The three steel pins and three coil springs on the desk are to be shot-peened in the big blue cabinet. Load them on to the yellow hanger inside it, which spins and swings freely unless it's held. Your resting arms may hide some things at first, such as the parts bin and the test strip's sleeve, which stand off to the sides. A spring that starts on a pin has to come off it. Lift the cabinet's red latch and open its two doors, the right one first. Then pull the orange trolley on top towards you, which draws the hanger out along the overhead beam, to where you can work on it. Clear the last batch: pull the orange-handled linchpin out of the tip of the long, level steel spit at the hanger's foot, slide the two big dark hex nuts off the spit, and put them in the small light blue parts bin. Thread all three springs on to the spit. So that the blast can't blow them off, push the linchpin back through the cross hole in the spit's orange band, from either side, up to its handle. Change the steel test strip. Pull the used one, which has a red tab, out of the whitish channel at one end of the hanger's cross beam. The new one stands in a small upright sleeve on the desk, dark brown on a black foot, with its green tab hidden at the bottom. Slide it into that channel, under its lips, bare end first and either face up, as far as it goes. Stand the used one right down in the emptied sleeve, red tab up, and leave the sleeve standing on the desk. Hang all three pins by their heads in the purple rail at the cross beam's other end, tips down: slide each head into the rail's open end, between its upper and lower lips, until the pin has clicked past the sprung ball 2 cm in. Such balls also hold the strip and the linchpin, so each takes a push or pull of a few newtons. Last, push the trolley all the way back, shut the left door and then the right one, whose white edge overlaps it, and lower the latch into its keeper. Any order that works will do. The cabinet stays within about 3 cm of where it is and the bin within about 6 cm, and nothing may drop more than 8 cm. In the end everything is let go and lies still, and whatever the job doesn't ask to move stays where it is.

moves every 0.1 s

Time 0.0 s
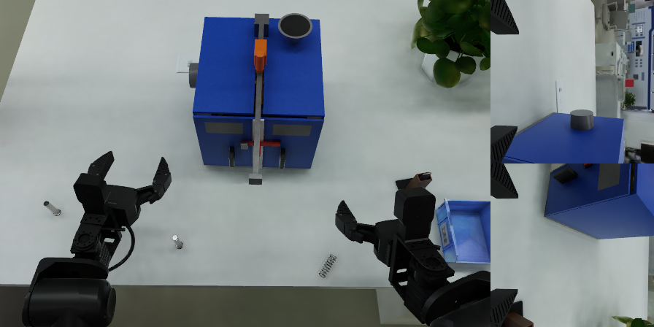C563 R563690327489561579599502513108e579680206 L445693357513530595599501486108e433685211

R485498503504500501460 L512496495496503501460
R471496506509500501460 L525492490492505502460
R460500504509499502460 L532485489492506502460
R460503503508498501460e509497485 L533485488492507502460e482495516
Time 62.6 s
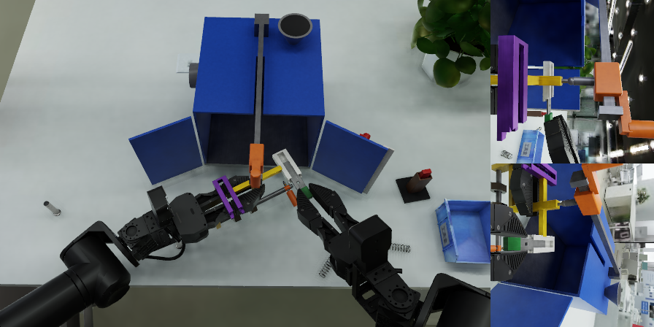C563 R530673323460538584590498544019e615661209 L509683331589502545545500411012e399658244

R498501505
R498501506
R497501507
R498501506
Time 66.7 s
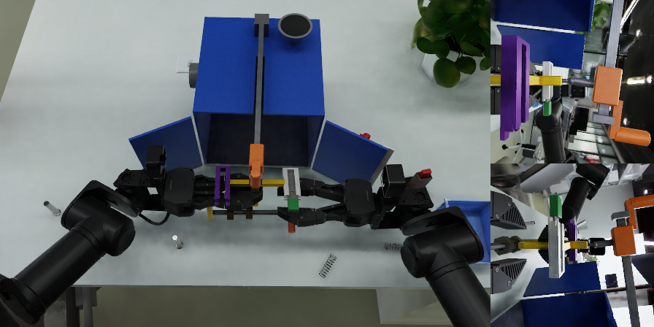C563 R518690325400505506506514599040e598665237 L509683327600501497498487401012e412657258

L501499501499508500490
L501499503
L502499503
L502499502
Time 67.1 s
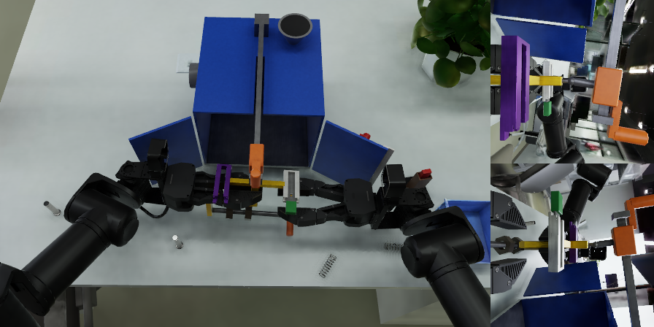C563 R518691325400505506506513599040e598665237 L509683326600501492493487401012e416656260

L502499502
L502499502
L502499502
L502499502
R490501501 L502499502
R481502501 L502499502
R474501500500500500500 L502499502
R474500500 L502499502
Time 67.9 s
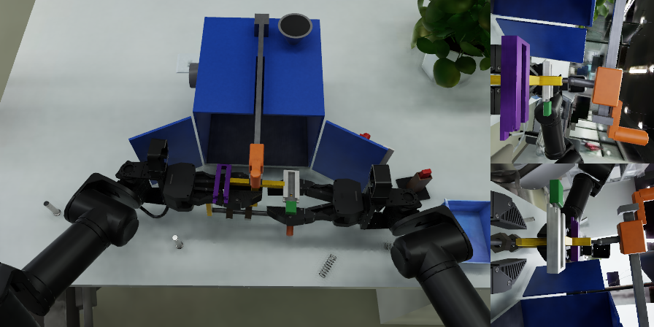C563 R512692326400506507508514599040e596666238 L509683326600501492493487401012e416656260

R473499499 L502499502
R473500499500500501500 L502499502
R483499499 L502499502
R493498498 L502499502
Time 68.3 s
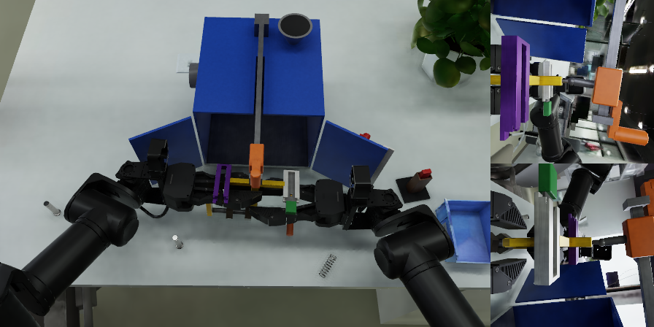C563 R504692326400505507508514599040e592668239 L509683326600501492493487401012e416656260

L502499502
L502499502
R499499500500500500461 L502499502
R499499500500500500461 L502499502
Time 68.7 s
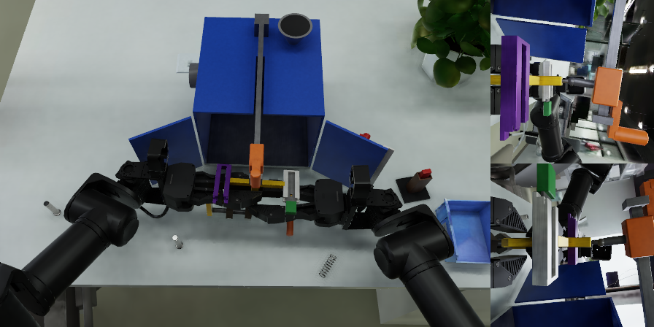C563 R504692326400505507508514599021e592668239 L509683327600501492493487401012e416656260

R500500499501500500471 L502499502
R500500500500500500490 L502499501
R500500500500500500489 L501499501
R500500500500500500489 L501499501
L501499501
L501499501
L501499501500499500521
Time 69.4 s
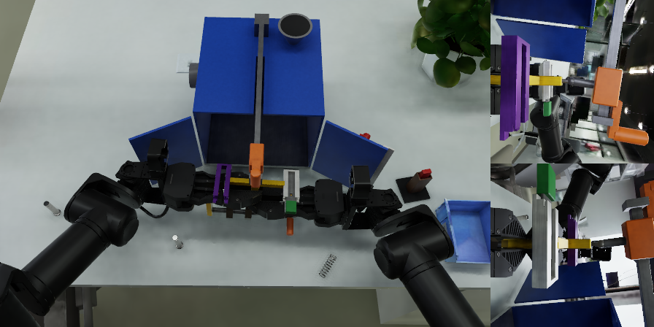C563 R504692326400505507508513599012e592668238 L509683327600501493493487401013e416656260

L501499501500499500521
L501499501500500500518
L500497502500500500507
L500497502
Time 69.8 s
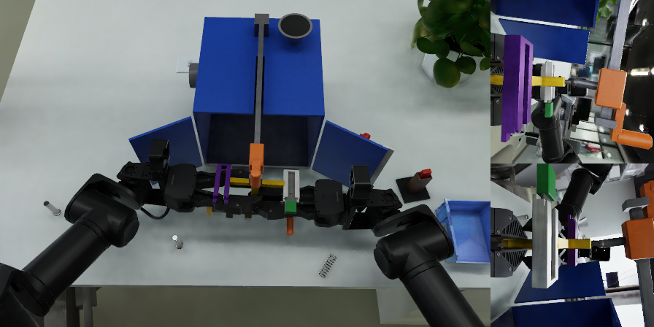C563 R504692326400505507508513599012e592668238 L510684327600502493494485401031e416656260

L500496501
L499496501
L499496502
L500496502
L500496502
L481498500502500499500
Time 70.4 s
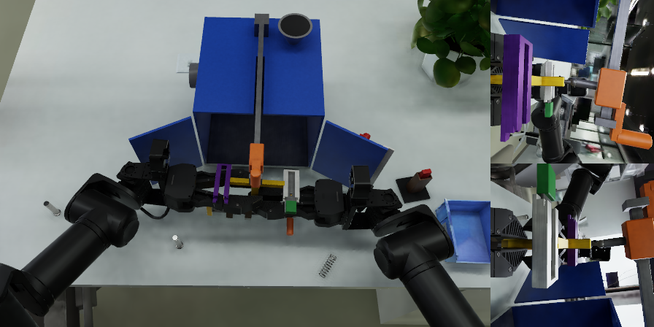C563 R504692326400505507508513599012e592668238 L509683326600502492493486401031e414656259

L463500499503499500500
L451502492506495503500
L452501481510494504500
L458500476509498510500
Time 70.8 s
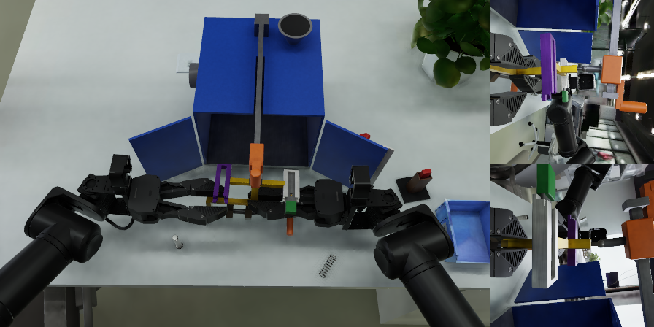C563 R504692326400505507508513599012e592668238 L490686321600510498499494400031e401652252

L464499478507500516500
R499500503502507500490 L469494483506502523500
R499500506505514499490 L472495484504504527500
R499500505505516499490 L476491487504506529500
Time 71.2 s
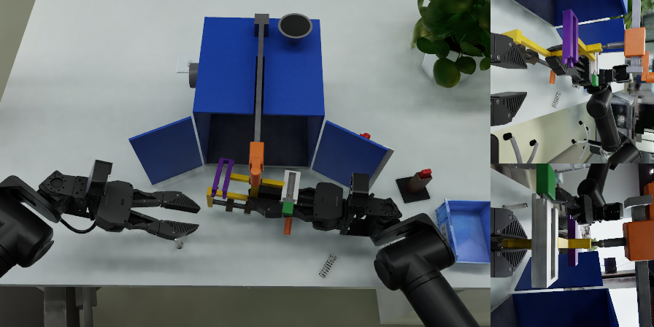C563 R504692328402506521521509597012e594669233 L476688314590544497497500400031e386638245

R500500503505515500490 L478493488503506530500
R500500503505515500490 L483492491504506530500
R501500502504515499490 L486495492504507530500
R501500501503516499490 L492497494505508530500
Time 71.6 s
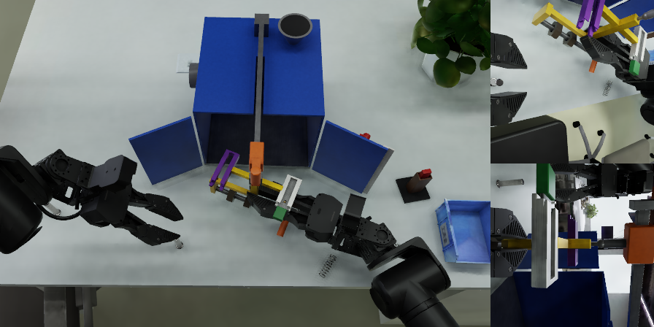C563 R504692331410506543543502590012e595672223 L467690311560580494488501401031e383627247

R501500500502516499490 L495500497505507530500
R501500499501516500490 L500502497506508530500
R500500499501516500490 L502504498506509530500
R500500498500516500490 L503505498505509530500
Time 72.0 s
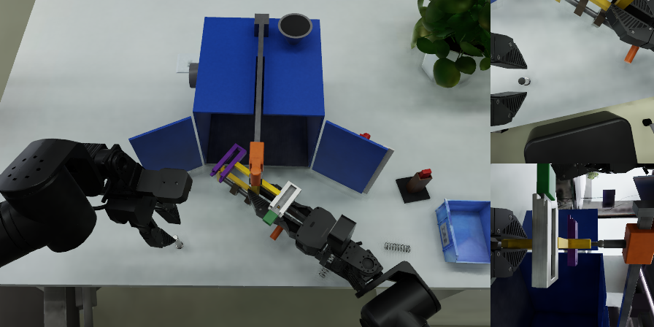C563 R505692332423506564564499577012e594675214 L465693310518598497478501402031e390622258

R500500498500516501490 L502507498505508531500
R499500497500509501490 L503504498503505518500
R498500497e501500498 L503500498501503505500
Re504498502 L499497501
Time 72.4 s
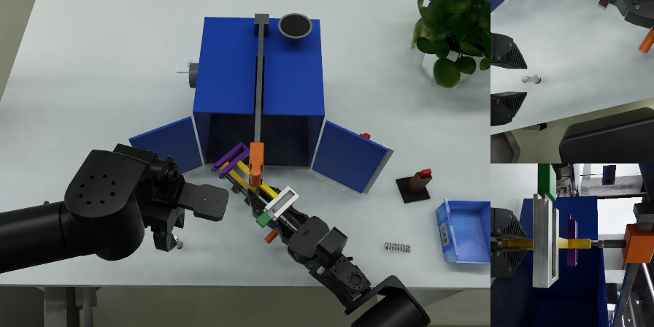C563 R505692332431505572572500569012e592676210 L465695310497600501472500404031e399619267

L500497501
L501498501
L501498501
L501498500
L501498500
L501498501
L501498501
L501498501
L501498501
L501498501
L501498501
L501498500
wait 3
L500507500
L499515501
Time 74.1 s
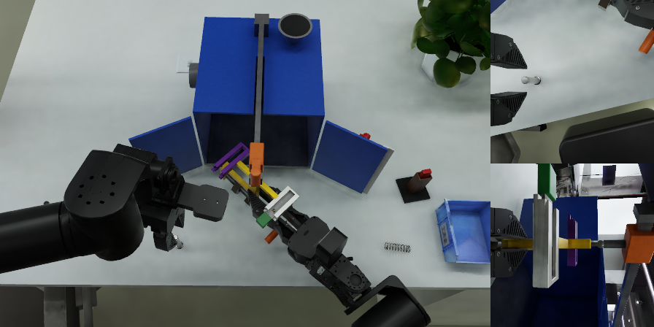C563 R505692332431505572572500569012e593676210 L465695310497600502472501404031e399619267

L497520501
L497521500
L497521500
L497521500
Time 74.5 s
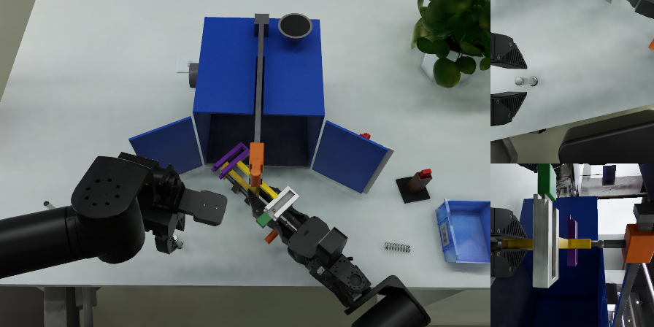C563 R505692332431505572572500569012e593676210 L464703311497600502472501404031e399622267

L498514499
L499506498
L500502500500500500477
L500502500500500500477
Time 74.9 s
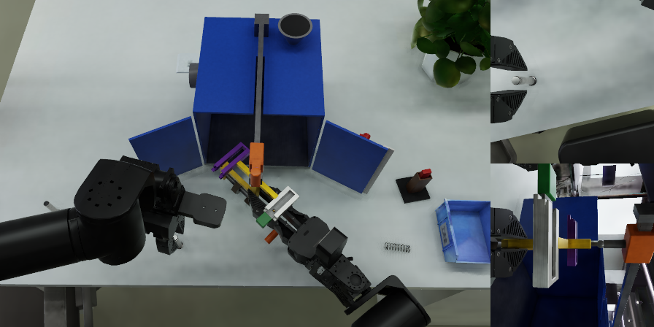C563 R505692332431505572572500569012e593676210 L464705311497600501472500404020e399624266

L500501500500500500482
L500501500500500500494
hold
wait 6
L497500500498500493500
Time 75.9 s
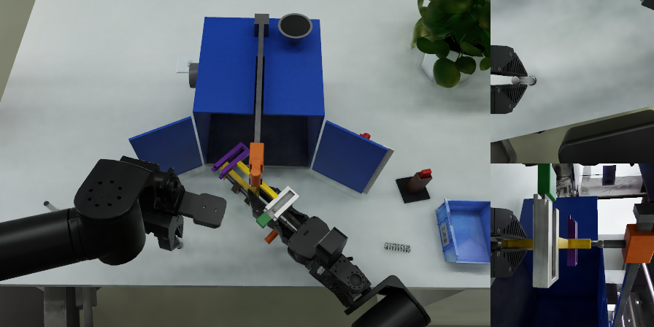C563 R505692332431505572572500569012e593676210 L464705311499600501472501404011e398624265

L495500501496500486500
L490500502495498484500
L491500503495499484500
L490501503496499484500
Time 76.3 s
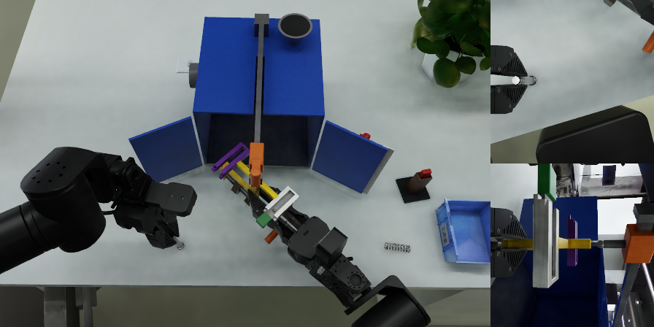C563 R505692332431505572572500569012e593676210 L462705311522597494471500404011e391626258

L490501503496499485500
L488502503497499489500
L487503504498499492500
L486506504499499497500
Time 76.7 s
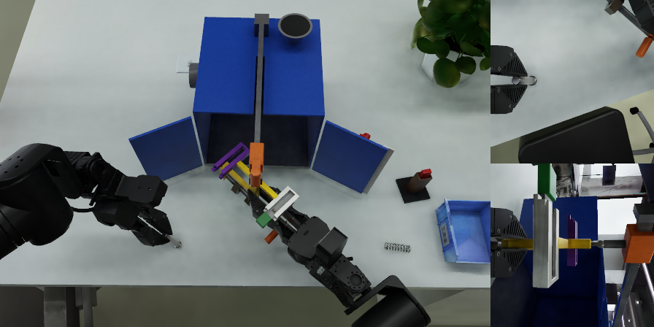C563 R505692332431505572572500569012e593676210 L458706312536593490472501404011e387627253

L485508504
L486511503500499503500
L485513502500499505500
L489513500500500505500
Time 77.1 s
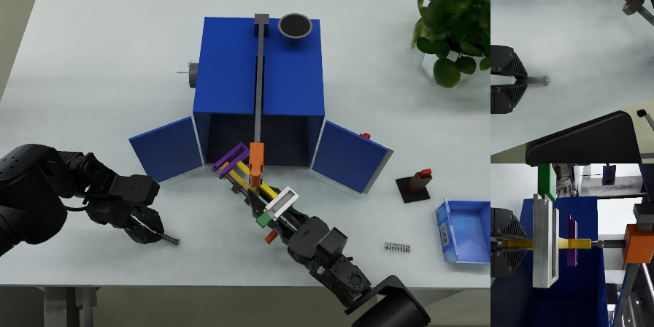C563 R505692332431505572572500569012e593676210 L453709314533594491472501404011e387628253

L492512500500500504500
L494510499500500504500
L496507499
L498506499500500502500
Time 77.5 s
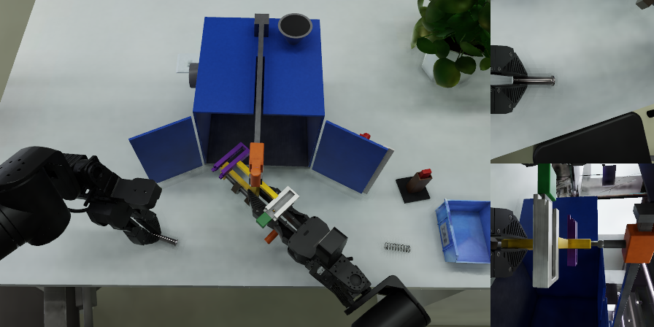C563 R505692332431505572572500569012e593676210 L451712315529595492472500404011e387628253

L497507499501500503500
L496509499501500504500
L497508498501500504500
L498506498500500503500
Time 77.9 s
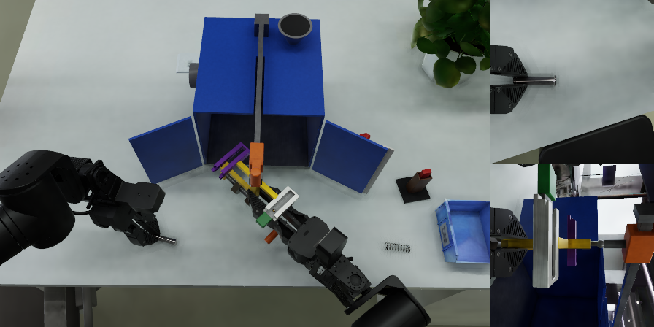C563 R505692332431505572572500569012e593676210 L450715315525597494473501404011e388629253

L500503498
L500502498
L499502498499500501519
L499502498499500501520
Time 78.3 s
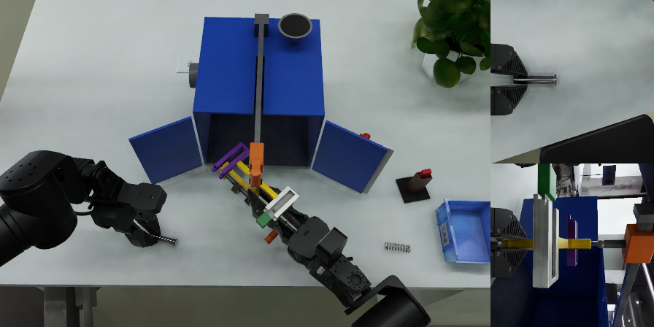C563 R505692332431505572572500569012e593676210 L450716315524597493473500404018e388629254

L499500499500500500516
L499500500500500500506
hold
hold
